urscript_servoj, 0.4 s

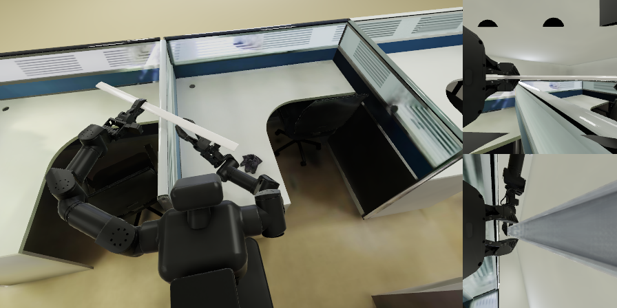R joints -35 -19 55 -78 -40 -44 8, 553 63 377, 53 62 59, 76 -64 -1, 46. L joints -98 57 -103 -71 1 -17 7, 731 248 390, 86 -50 0, 0 0 -100, 8. Camera -225 -68 1200, 56 -9 -83, -17 -99 -1
servoj([-0.6059, -0.3323, 0.9553, -1.3600, -0.6969, -0.7688, 0.1325]) # right
rq_move(147) # right
servoj([-1.7184, 0.9982, -1.7912, -1.2325, 0.0247, -0.3009, 0.1186]) # left
rq_move(236) # left

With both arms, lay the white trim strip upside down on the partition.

servoj([-0.5990, -0.3215, 0.9554, -1.3339, -0.6960, -0.7851, 0.1432]) # right
rq_move(255) # right
servoj([-1.7072, 0.9946, -1.7950, -1.2248, 0.0194, -0.3054, 0.1340]) # left
rq_move(255) # left
